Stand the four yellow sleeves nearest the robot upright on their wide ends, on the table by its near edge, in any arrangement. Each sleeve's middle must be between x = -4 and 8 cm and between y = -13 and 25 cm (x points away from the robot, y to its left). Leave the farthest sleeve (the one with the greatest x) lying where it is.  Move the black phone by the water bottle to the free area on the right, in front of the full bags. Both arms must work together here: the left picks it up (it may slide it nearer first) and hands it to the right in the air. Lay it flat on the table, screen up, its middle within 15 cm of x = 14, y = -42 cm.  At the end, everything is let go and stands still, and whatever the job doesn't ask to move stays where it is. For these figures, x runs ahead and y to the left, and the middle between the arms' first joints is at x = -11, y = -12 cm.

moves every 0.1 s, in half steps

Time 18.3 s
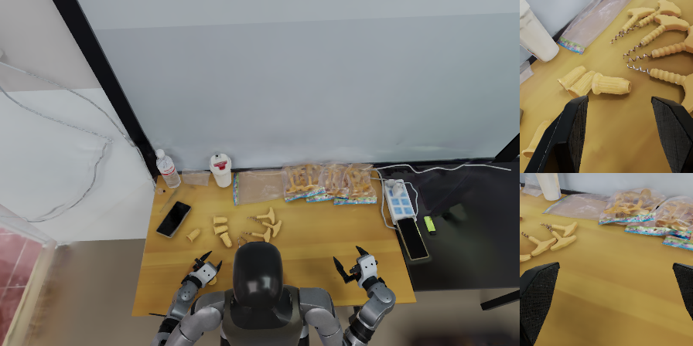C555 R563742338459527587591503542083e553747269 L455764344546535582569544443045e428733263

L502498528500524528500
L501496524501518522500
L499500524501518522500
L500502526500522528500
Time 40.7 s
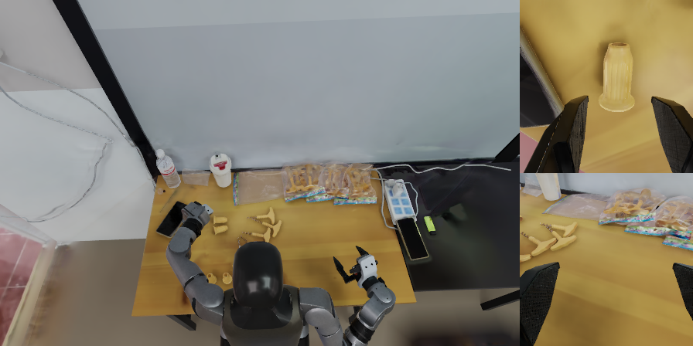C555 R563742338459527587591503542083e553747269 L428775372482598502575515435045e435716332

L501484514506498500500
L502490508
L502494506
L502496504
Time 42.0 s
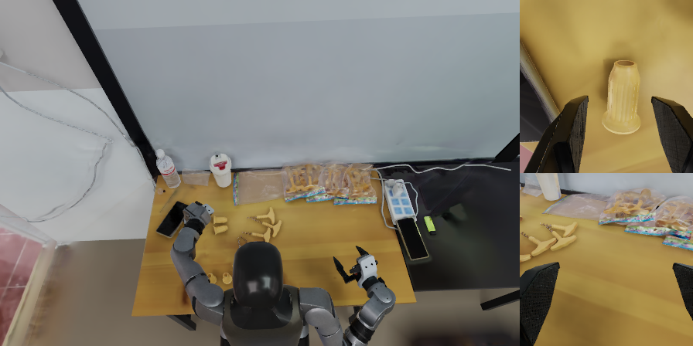C555 R563742338459527587591503542083e553747269 L428780375482598504575516436045e438720333

L494524500
L494520500
L494520500
L496518498500498500491
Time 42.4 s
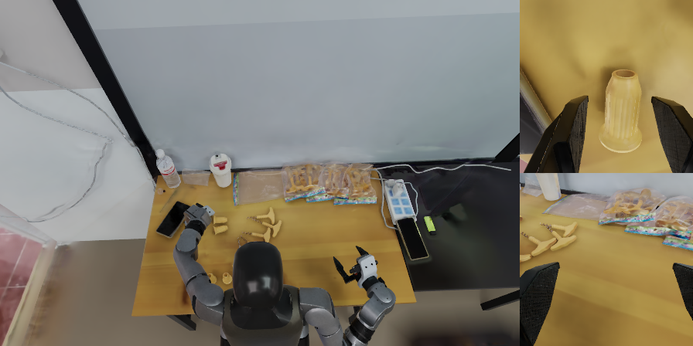C555 R563742338459527587591503542083e553747269 L428784375482598504575516436045e439722333

L496510498500498500491
L496506496500498500472
L496504496500500500476
L498504496498500500488
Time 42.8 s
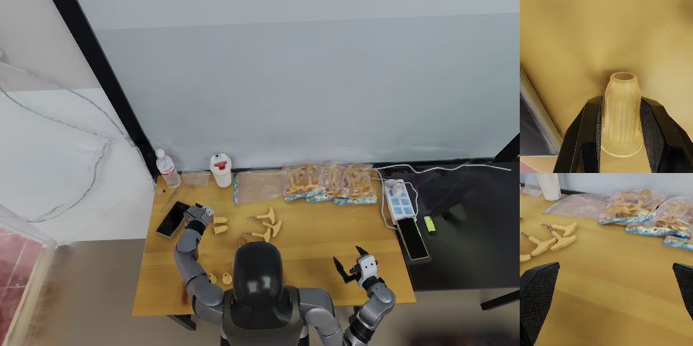C555 R563742338459527587591503542083e553747269 L427784375482598505576517437024e439722333

L498504494498500500490
L498504494498500500490
L498504496498500500490
L498488496
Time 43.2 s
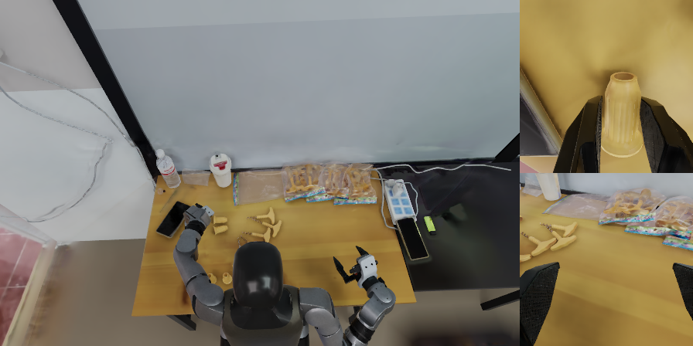C555 R563742338459527587591503542083e553747269 L427784375482598504576517437024e439722333

L500470496
L502444498
L504428500
L504452498
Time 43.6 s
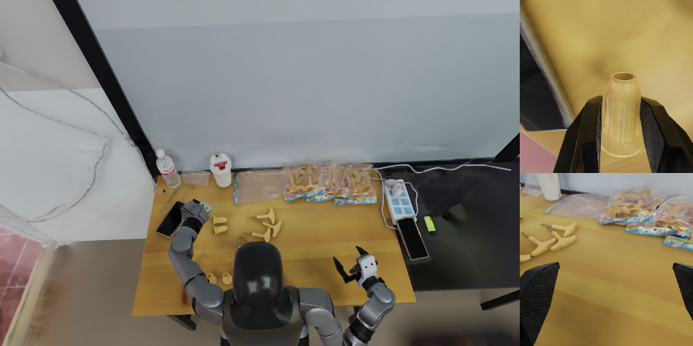C555 R563742338459527587591503542083e553747269 L427776375482598504576517437024e437717333

L504480496
L502496498
L500496502
L500496504
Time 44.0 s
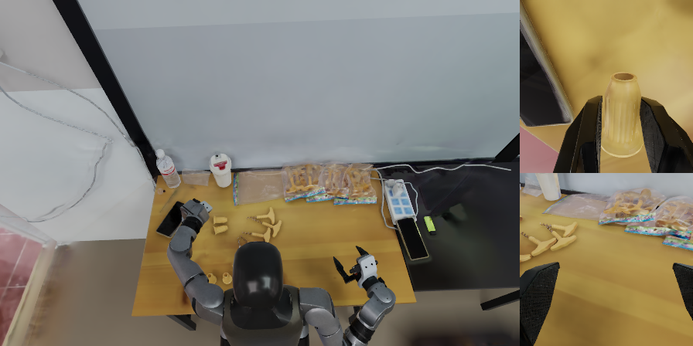C555 R563742338459527587591503542083e553747269 L427774374483598503576516437024e436716332

L500496504
L500496504
L500496504
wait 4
L502502502514496495490
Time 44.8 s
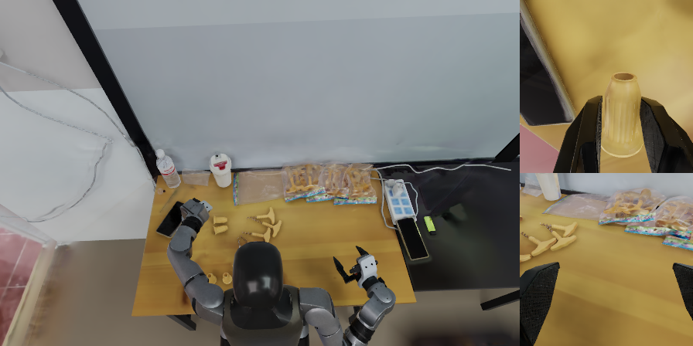C555 R563742338459527587591503542083e553747269 L427773375482598505576517437024e435716332

L504502506527490488490
L516506505535486478490
L529506510538488474490
L530498508540488474490
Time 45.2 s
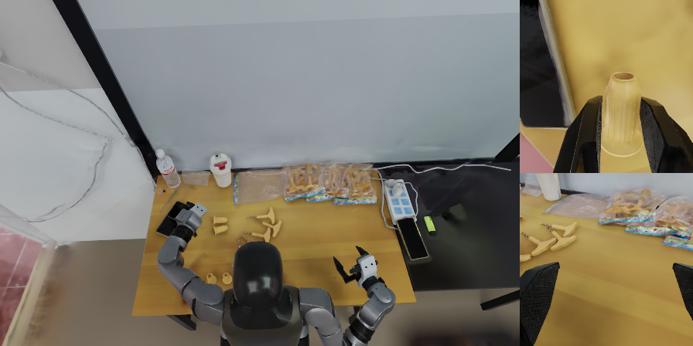C555 R563742338459527587591503542083e553747269 L425776375486596523582524448024e428720324

L530492508542486474490
L528484502542486474490
L530478500544486474490
L528472496546486473490
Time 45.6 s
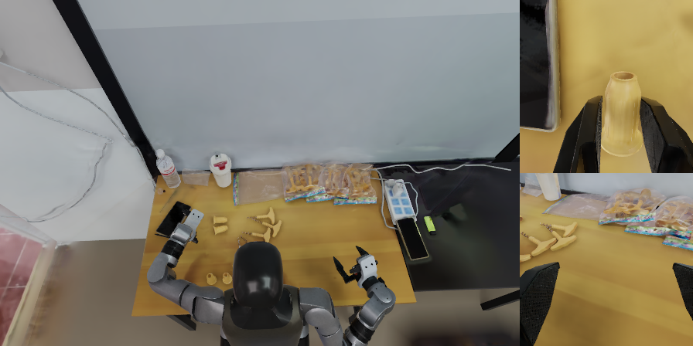C555 R563742338459527587591503542083e553747269 L426777372492590542589525462024e421725313

L529470490546486473490
L525464489542488474490
L523462489539488476490
L519466491533490478490
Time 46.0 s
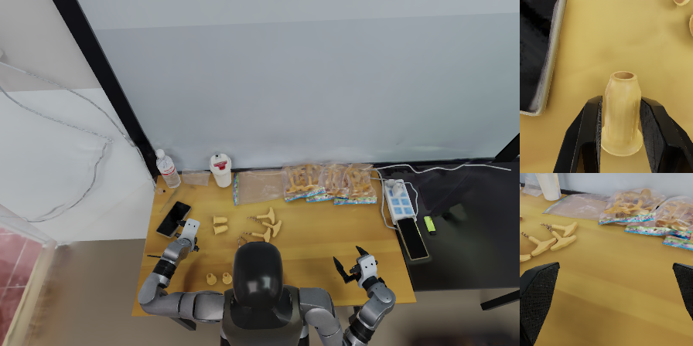C555 R563742338459527587591503542083e553747269 L427776368497582558594522474024e418728301

L519470487531492480490e495510440
L515472485529494482490e499512440
L511474481529494484490
L505472488525494491490
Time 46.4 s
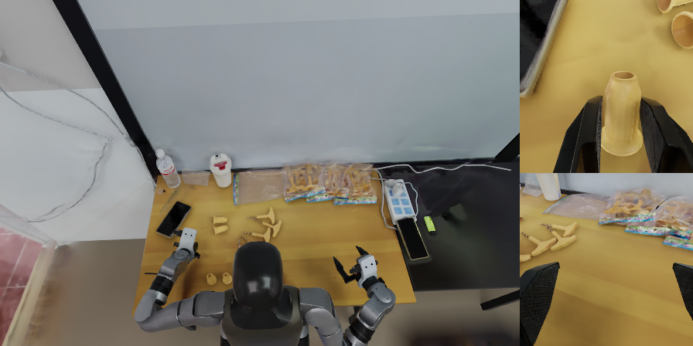C555 R563742338459527587591503542083e553747269 L428775362502572569597514483024e417730288

L505474486524496493490
L503478480522496493490
L502484474521496491490
L503480476523496491490
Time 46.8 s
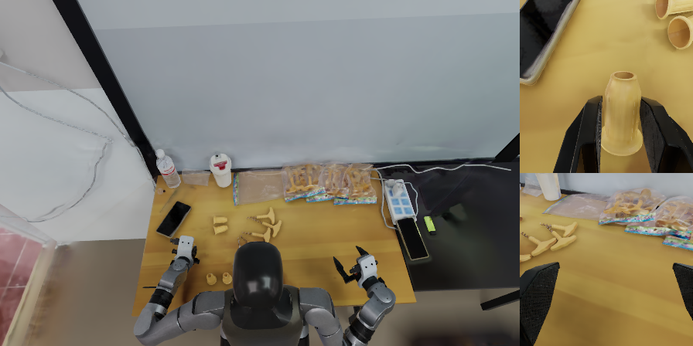C555 R563742338459527587591503542083e553747269 L428774358502564577599511488024e419731280

L503482480518496493490
L503484478516498493490
L504484474516498493490
L504488468516496493490
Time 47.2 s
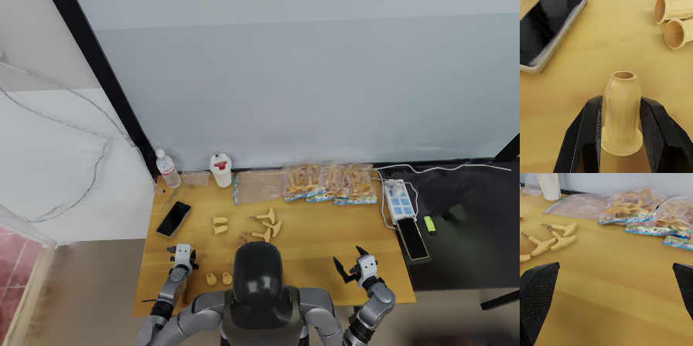C555 R563742338459527587591503542083e553747269 L428773353502557582599508493024e422731272

L506486468518498495490
L506486468518498495490
L505486474514498495490
L506488472512498497490
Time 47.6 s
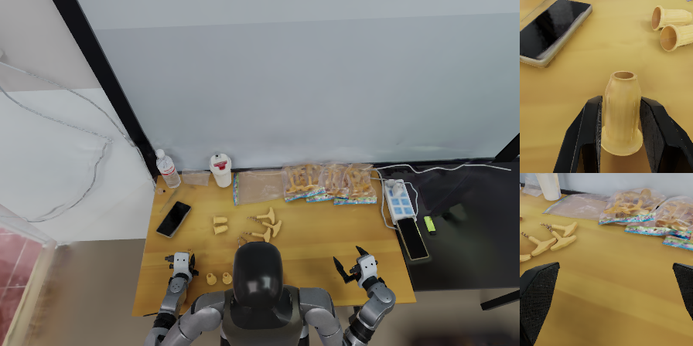C555 R563742338459527587591503542083e553747269 L428772349501549587600505496024e425732266

L506490468512498497490
L504492464514498495490
L506494464514498495490
L504498460512496495490
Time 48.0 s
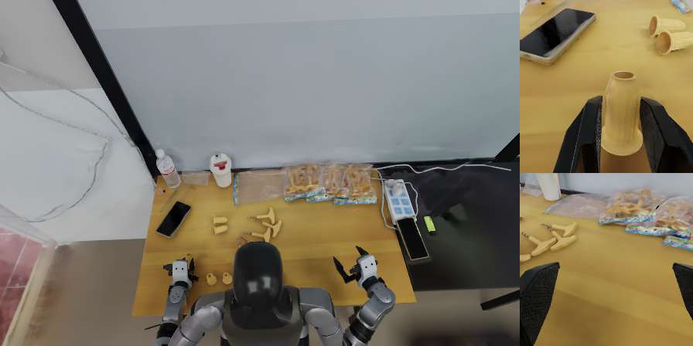C555 R563742338459527587591503542083e553747269 L428770344500540592600503499024e431733259

L506498460510496495490
L506496460510496497490
L506498460512496497490e542502468
L506498458512494497490e544502470
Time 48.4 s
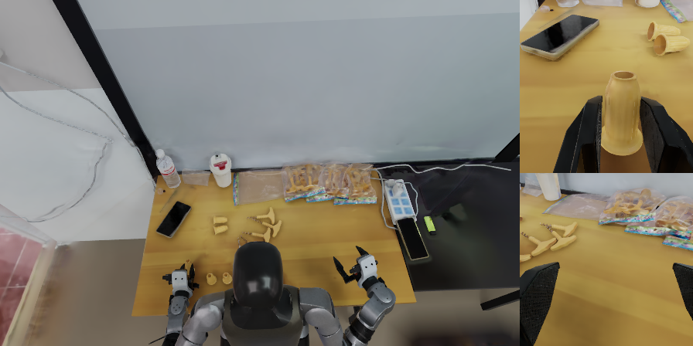C555 R563742338459527587591503542083e553747269 L428770338497532595600501503024e437734255

L506500458512494499490
L506498458510496499490
L507500456510496497490
L507500456510494499490
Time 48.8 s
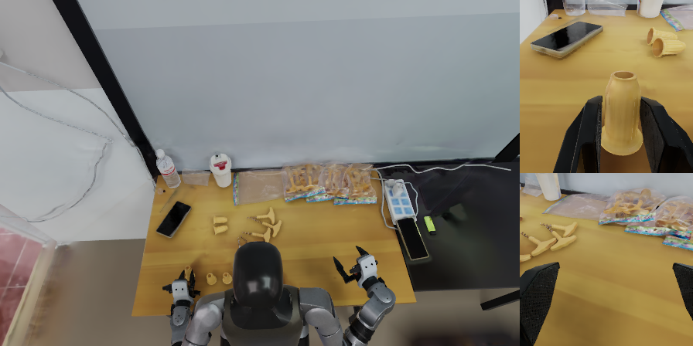C555 R563742338459527587591503542083e553747269 L429770332494524597600500506024e443735251

L509502456512492499490
L509502456512492499490
L509502456510492499490
L509500456510492501490
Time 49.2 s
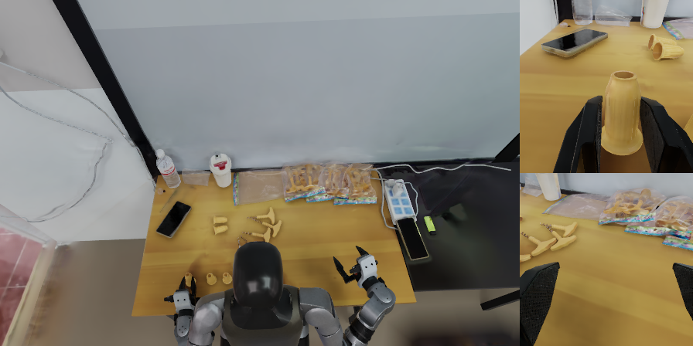C555 R563742338459527587591503542083e553747269 L430771327489516598599499511024e450737250

L508500458508494500490
L506502460508494500490
L506504462508492500490
L506506464508490500490
